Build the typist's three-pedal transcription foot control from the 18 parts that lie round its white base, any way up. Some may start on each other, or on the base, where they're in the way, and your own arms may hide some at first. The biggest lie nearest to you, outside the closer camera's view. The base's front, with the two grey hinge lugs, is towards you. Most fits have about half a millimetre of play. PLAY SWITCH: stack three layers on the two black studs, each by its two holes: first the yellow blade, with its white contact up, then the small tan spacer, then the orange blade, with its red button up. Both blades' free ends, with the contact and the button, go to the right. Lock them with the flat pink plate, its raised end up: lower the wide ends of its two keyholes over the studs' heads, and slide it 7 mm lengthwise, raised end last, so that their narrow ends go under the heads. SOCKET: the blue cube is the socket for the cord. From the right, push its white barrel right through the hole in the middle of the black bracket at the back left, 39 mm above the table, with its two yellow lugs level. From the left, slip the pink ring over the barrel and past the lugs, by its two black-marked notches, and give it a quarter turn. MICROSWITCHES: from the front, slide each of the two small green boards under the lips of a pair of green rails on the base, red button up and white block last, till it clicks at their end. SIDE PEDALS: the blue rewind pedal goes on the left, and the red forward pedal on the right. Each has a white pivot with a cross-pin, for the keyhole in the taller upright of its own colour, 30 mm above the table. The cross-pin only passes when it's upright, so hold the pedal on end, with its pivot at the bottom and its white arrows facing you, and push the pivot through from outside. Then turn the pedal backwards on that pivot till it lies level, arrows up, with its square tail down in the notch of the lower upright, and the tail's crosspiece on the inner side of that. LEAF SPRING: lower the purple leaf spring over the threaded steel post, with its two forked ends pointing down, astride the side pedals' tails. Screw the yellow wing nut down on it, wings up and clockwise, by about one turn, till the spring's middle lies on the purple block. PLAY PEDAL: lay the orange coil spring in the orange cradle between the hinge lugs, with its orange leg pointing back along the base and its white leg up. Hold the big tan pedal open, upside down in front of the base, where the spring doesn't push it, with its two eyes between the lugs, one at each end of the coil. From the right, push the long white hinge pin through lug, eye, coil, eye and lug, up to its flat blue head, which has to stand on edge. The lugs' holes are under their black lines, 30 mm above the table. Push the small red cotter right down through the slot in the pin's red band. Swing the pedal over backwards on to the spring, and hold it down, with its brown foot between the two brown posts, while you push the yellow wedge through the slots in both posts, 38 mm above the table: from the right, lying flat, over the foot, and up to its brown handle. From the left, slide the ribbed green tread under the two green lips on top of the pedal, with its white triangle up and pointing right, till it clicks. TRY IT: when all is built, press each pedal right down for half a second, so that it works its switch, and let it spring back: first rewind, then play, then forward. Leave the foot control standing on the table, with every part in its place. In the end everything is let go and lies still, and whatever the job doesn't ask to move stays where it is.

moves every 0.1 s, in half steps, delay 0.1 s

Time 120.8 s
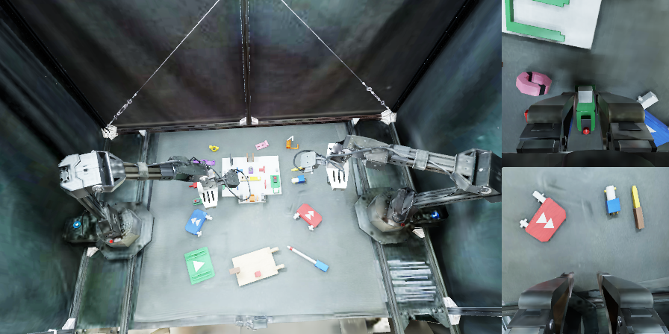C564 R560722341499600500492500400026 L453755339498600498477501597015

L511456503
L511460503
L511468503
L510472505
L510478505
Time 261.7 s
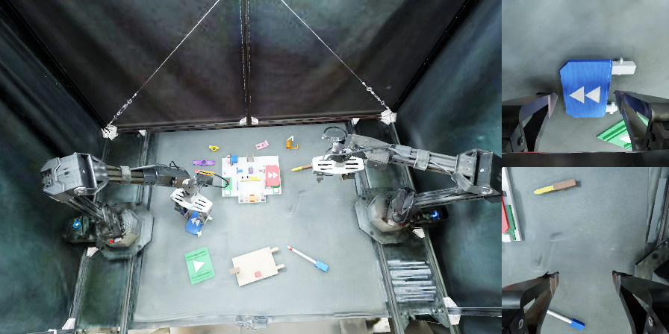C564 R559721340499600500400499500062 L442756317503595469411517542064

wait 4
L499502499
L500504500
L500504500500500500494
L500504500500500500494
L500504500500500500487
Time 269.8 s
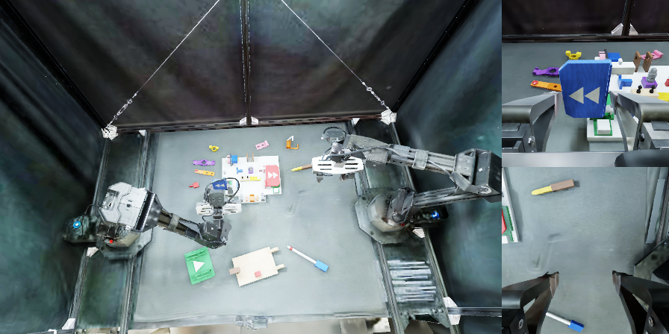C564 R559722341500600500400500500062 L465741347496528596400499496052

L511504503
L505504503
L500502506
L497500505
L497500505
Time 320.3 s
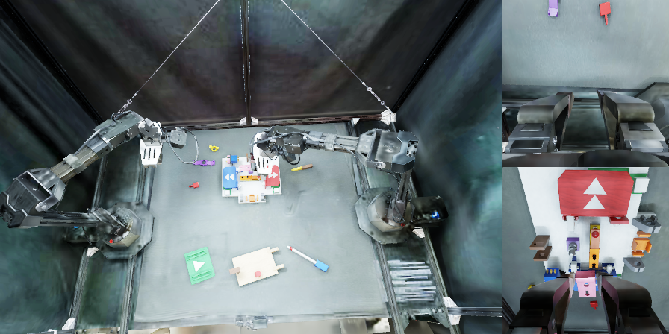C564 R494734360471596500497499600024 L415718361500600499494501600026

R505540488497500494490
R508538491497500494490
R509542489496500493490
R508544488496500493490
R508544488496500493490
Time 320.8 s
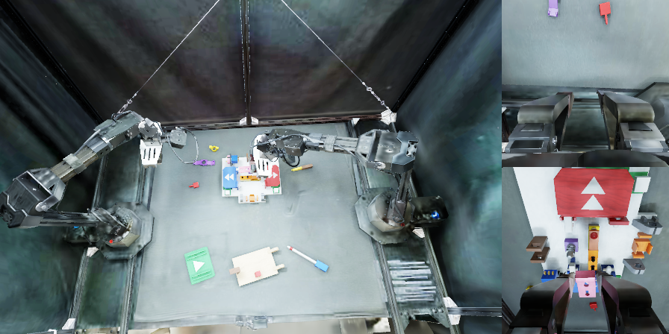C564 R493736360470595500497499600024 L415718361500600499494501600026

R508540488497500494490
R508536491496500493490
R508534491498500491490
R508530491498500491490
R506528489497500494490
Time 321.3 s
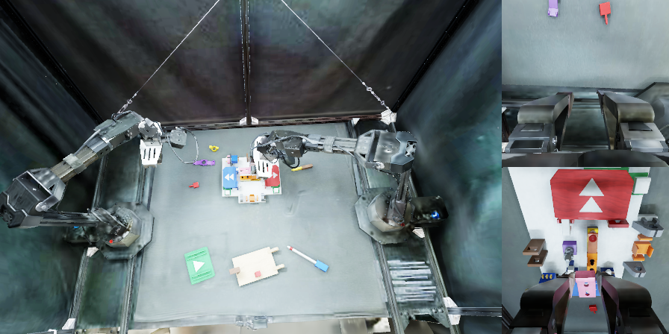C564 R493738359470596500497499600024 L415718361500600499494501600026

R507528493497498494490
R507528493497498494490
R507528493497500494490
R507528493497500494490
R507530493497500494490
R507530493497498494490
R507530493499498493490
R510530493498498491490
R509530492496500493490
R507528493497500494490
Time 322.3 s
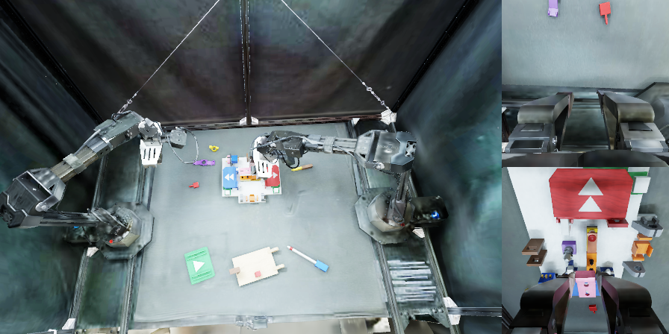C564 R493738359470596500497499600024 L415718361500600499494501600026

R507528493497500494490
R507530493497498494490
R507530493497498494490
R507530493499500493490
R510530493498500491490
R509530492496498493490
R509530492496498493490
R507528493497498494490
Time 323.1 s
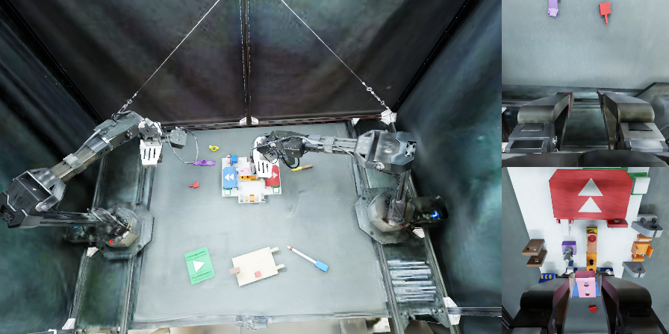C564 R493738359470596500497499600024 L415718361500600499494501600026

R507528493499498493490
R507528493499500493490
R509534489498498491490
R511538488496498490490
R512542484495498488490
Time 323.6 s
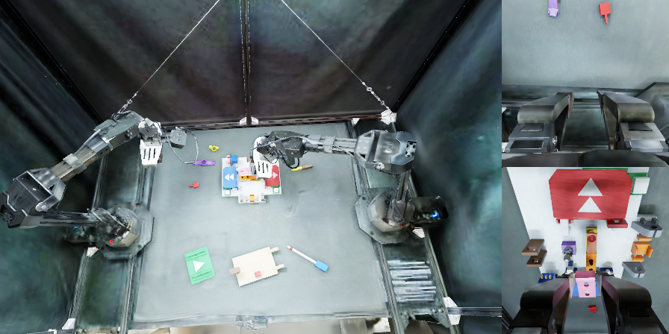C564 R493738359471596500497499600024 L415718361500600499494501600026

R512544481495498488490
R509532484496500493490
R506524486497500494490
R506516489
R505510490
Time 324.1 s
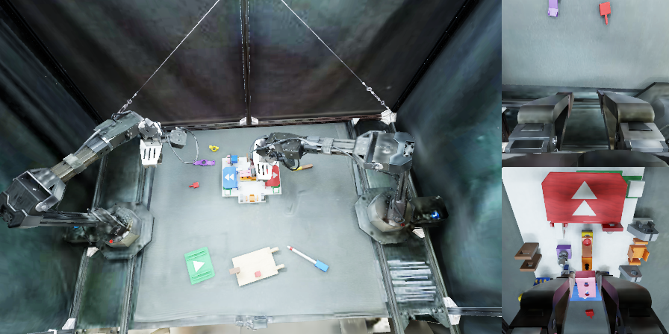C564 R494740358473596499497500600024 L415718361500600499494501600026

R505510493
R502514493
R502520493
R502526493
R506532492
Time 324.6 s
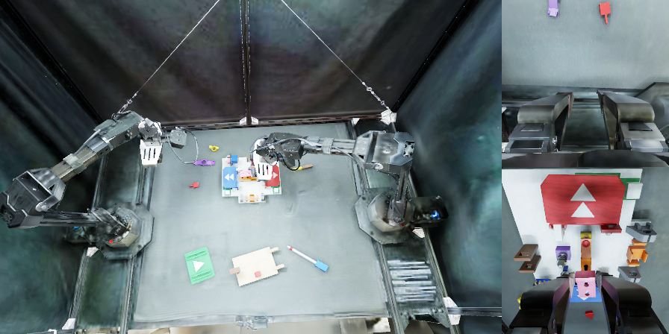C564 R494740357473596499497500600024 L415718361500600499494501600026

R509532492497500494490
R510534491496500493490
R510540491496500493490
R509544492498500491490
R510546493498500491490
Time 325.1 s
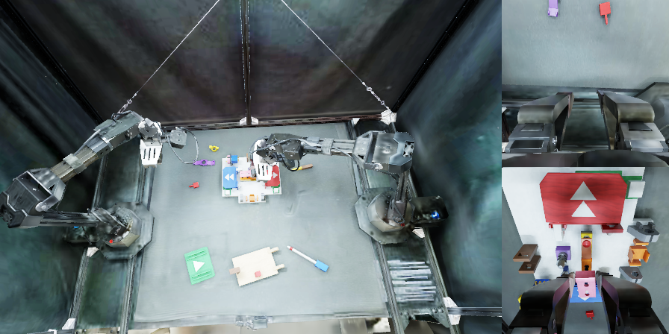C564 R494741357472596499497500600024 L415718361500600499494501600026

R512544492496498493490
R510544491497498494490
R512546492499500493490
R512544492498500491490
R513544491498498491490
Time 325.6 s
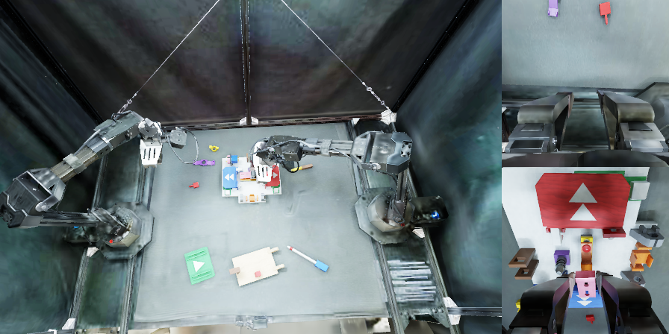C564 R494743357472596499497500600024 L415718361500600499494501600026

R513542491496498493490
R513540491496498493490
R512538492496500493490
R513540494498500491490
R515540492498500491490
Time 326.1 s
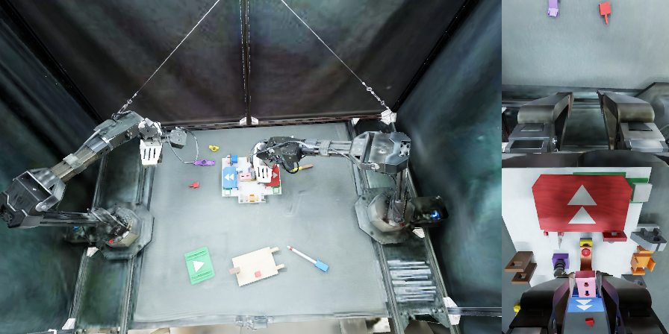C564 R494745357473596499497500600024 L415718361500600499494501600026

R515540492499498493490
R513540491499498493490
R500500500500500500490
hold
R500504500
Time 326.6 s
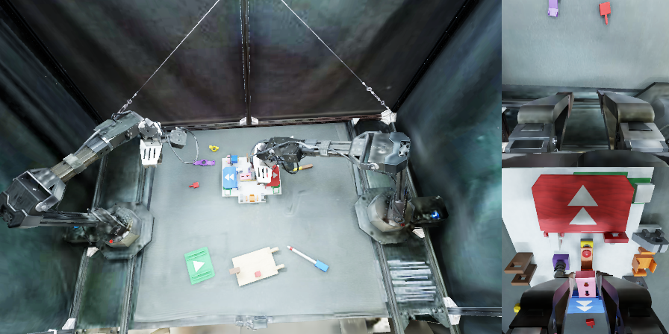C564 R494746357472596499497500600024 L415718361500600499494501600026

R500504500
R500502500
R500500500
R501496501
R500494503
R505496503499502501490
R513504502
R514510501
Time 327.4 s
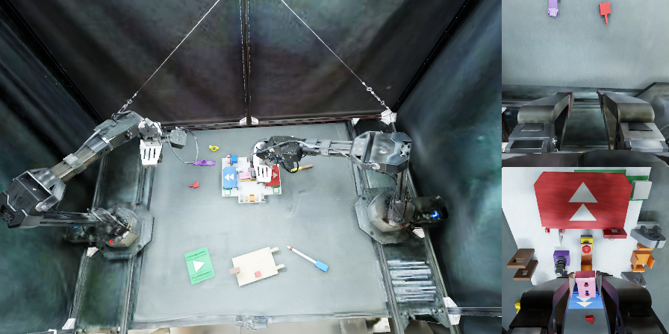C564 R493744357471596499497500600024 L415718361500600499494501600026

R513520499497502497490
R511524498
R511526498
R511530498497500494490
R513534499496500493490
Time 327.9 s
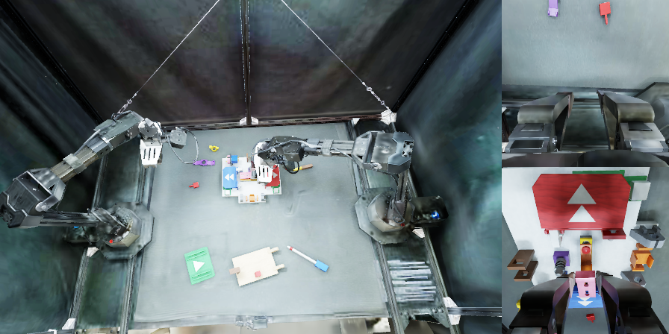C564 R494744357470595499498500600024 L415718361500600499494501600026

R514534498496500493490
R513538499497500494490
R514538498499500493490
R514540498498500491490
R516540497498500491490
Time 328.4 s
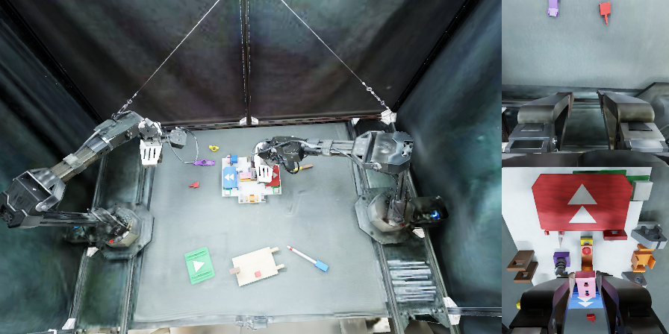C564 R494745358470595499498500600024 L415718361500600499494501600026

R514540498496500493490
R514540498496500493490
R514540498496500493490
R516540499498500491490
R516540499499500493490
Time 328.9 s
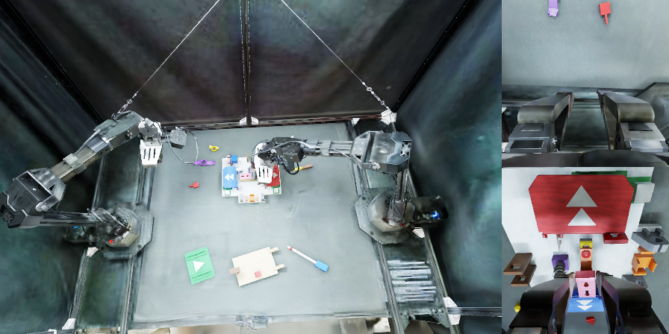C564 R494746357470595499498501600024 L415718361500600499494501600026

R514542498499500493490
R500500500500500500490
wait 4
R503506500
R506508500500500497490
R507504502
R507502505
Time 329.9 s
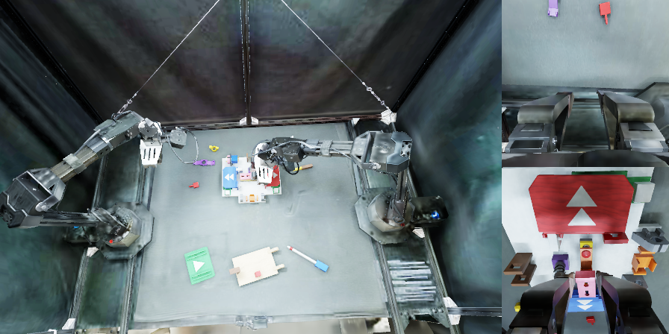C564 R494746357470595499498501600024 L415718361500600499494501600026

R510504505500502497490
R511508503
R511510503499502499490
R513512502
R515514502
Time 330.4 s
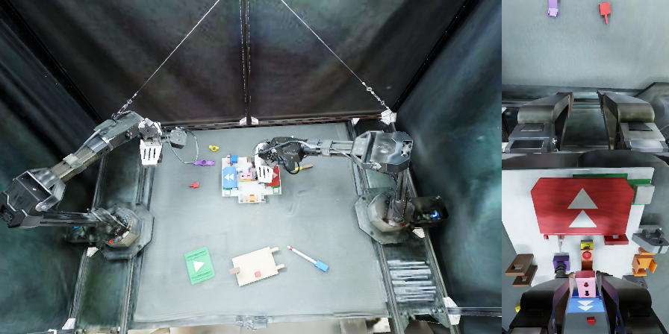C564 R494746358470595499498501600024 L415718361500600499494501600026

R515518502499500496490
R515524502499500493490
R514530501499500493490
R517536501498500491490
R516536499499500493490
R516540499498500491490
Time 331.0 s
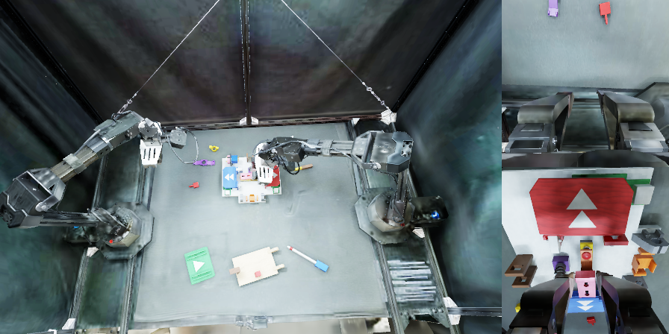C564 R494746358469595499498501600024 L415718361500600499494501600026

R514538498498500491490
R514540498498500491490
R514540498499500493490
R513544496499500493490
R500500500500500500490
R500500500
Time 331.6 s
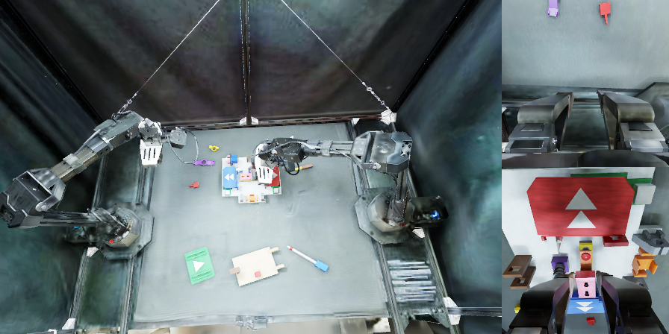C564 R494747357469595499498501600024 L415718361500600499494501600026

hold
R501504499
R502506496
R503510495499500496490
R503506495
R501500499500502497490
R504506496
R510514493
R509514495500500497490
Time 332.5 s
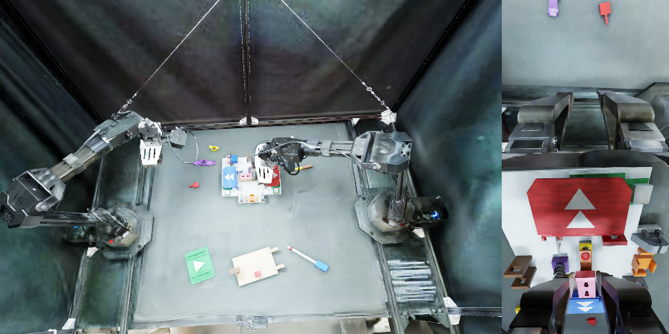C564 R494746357470595499500501600024 L415718361500600499494501600026

R510514493
R513516494
R513520494
R513524494497500494490
R515530492498500491490
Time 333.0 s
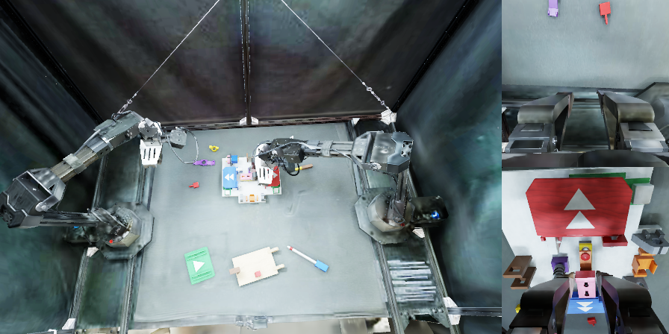C564 R494747357469595499500500600024 L415718361500600499494501600026

R515536492498500491490
R513536494498500491490
R513536494498500491490
R513538494498500491490
R512538495497500494490
R513538494497500494490
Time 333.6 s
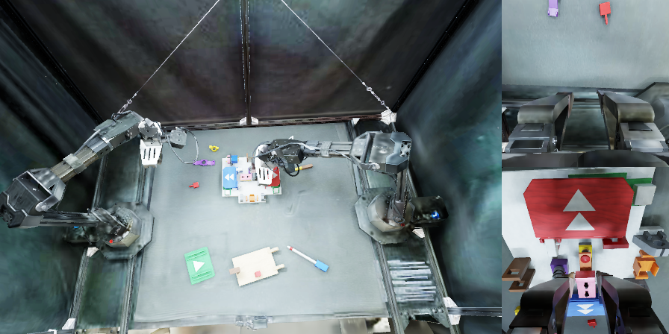C564 R494748357469595500500500600024 L415718361500600499494501600026

R513536494496500493490
R500500500500500500490
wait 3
R500508497
R499514496497500497490
R497518494
R495516494
R492516494
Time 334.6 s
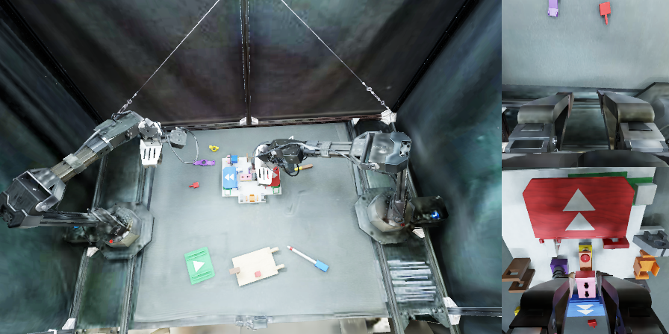C564 R494748357469595499500501600024 L415718361500600499494501600026

R490516495
R488516495
R500500500
hold
hold
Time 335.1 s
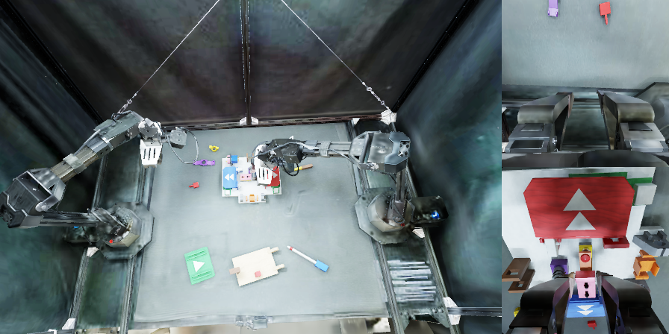C564 R494748357470595499500501600024 L415718361500600499494501600026

hold
hold
R499508499
R496514496500500497490
R495516494
R492516494
R489514494
R500500500
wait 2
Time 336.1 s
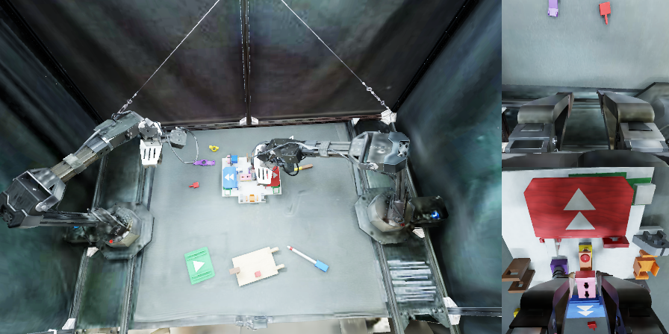C564 R494748357471596499500501600024 L415718361500600499494501600026

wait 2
R497508497
R496512496
R493514495499500499490
R493514495
R490514495
R500500500
R500500500
hold
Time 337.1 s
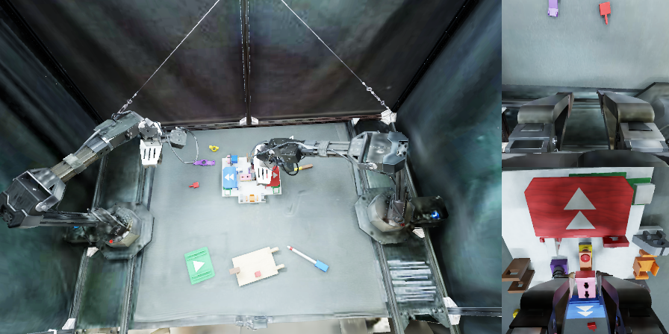C564 R494748357472596498500502600024 L415718361500600499494501600026

hold
R500508497500500497490
R502516496500500494490
R502518493499498493490
R503518495499498493490
R506520495499498493490
R509522495499500490490
R510522496499500490490
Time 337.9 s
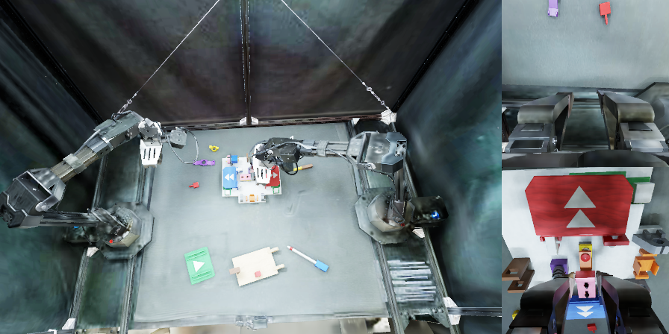C564 R494748357474597498500502600024 L415718361500600499494501600026

R510520496499500490490
R510522496500498492490
R509516498
R509512498500500497490
R507510499
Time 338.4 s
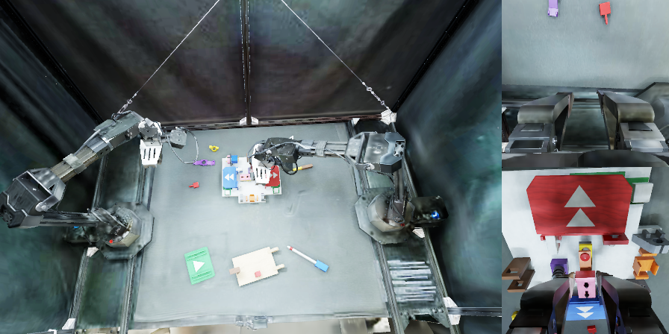C564 R494748357476597498499501600024 L415718361500600499494501600026

R507510499
R509512498
R509512498
R509512498
R509512498
R509512498
R507510499
R507510499
R507510499
R509512498
R507510499
R507508499
R507510499
R507510499
R507508499
R507510499
R509510498
R507508499
R507510499
R509510498
R507510499
R504510496
R502512493
R496508493
R493504493500498500490
R491502492
R491500492
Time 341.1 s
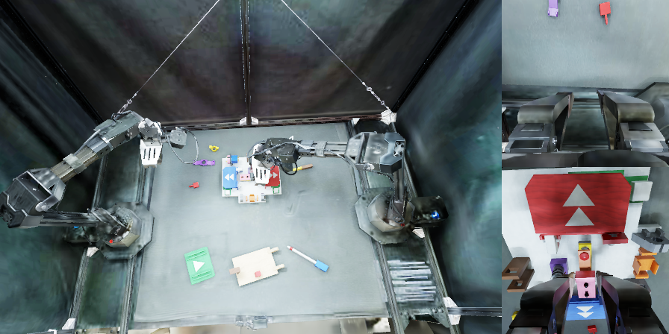C564 R493748357476597499500501600024 L415718361500600499494501600026

R488498492
R486498494
R485498492
R485496489
R484496491
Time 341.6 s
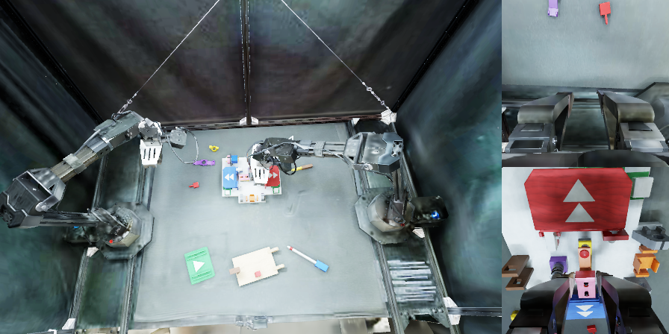C564 R493748357477597498500502600024 L415718361500600499494501600026

R482496492
R479496492
R478496490
R477494489
R500500500500500500490
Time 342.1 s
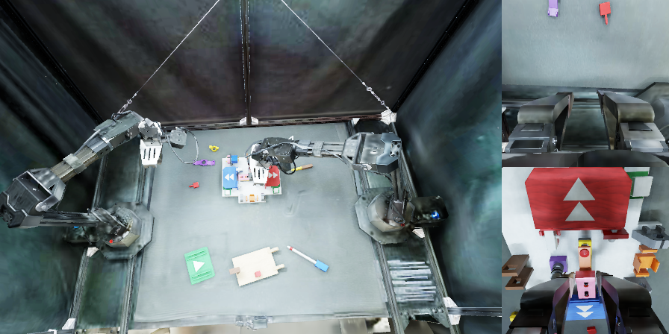C564 R492748357478598498499502600024 L415718361500600499494501600026

R500500500
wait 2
R497498500500500500514 L512514516
R497498500500500500511 L525528531500504500500
R501484499500500500508 L539540543500506500516
R504468499 L545546551501506499516
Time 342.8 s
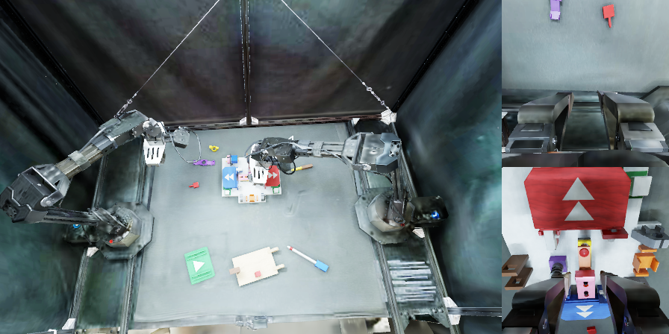C564 R492748357478598498500502600033 L417722364499600498495502600029

R506452500 L548548551501506499509
R520434498501492501500 L547552549503508497500
R536426498504484499500 L548554545501510499500
R544424495506480497500 L550556544501510499500
R536452498503486497500 L537536529501508499500
